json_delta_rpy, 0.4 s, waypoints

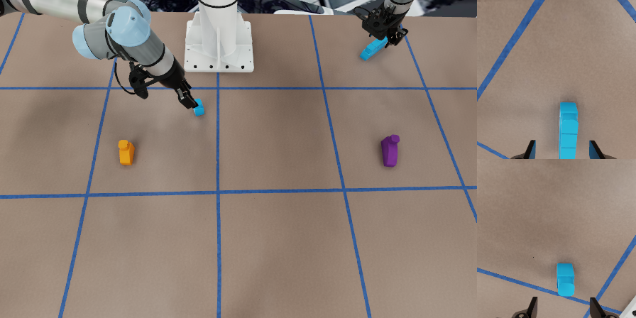R 314 -87 102, -11 33 -94, -95 -32 0, 69. L 64 595 102, -21 27 -94, -79 -62 0, 70. Camera 824 9 781, -39 6 -92, 4 100 5

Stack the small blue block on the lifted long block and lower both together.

{"right": {"position": {"x": -2.7, "y": 12.1, "z": -4.6}, "rotation": {"roll": 0.0, "pitch": 0.0, "yaw": 0.2}, "grip": 0.80}, "left": {"position": {"x": -6.2, "y": -4.3, "z": -4.7}, "rotation": {"roll": -0.1, "pitch": 0.0, "yaw": 0.1}, "grip": 0.80}}
